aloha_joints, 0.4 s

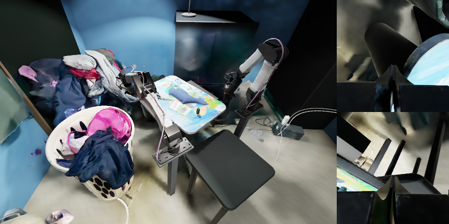R joints -6 85 23 -24 -23 39, 161 -240 -16, 11 38 -92, -68 -65 -35, 0. L joints 1 154 130 -44 20 -32, 564 249 -21, 36 -33 -87, 41 -78 46, 0. Camera -373 582 722, 62 -40 -68, -53 -84 1
[0.024, 2.694, 2.268, -0.765, 0.345, -0.567, 0.00, -0.111, 1.485, 0.397, -0.414, -0.404, 0.679, 0.00]

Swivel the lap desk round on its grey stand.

[-0.035, 2.779, 2.435, -0.845, 0.435, -0.609, 0.00, -0.038, 1.441, 0.379, -0.442, -0.500, 0.672, 0.00]
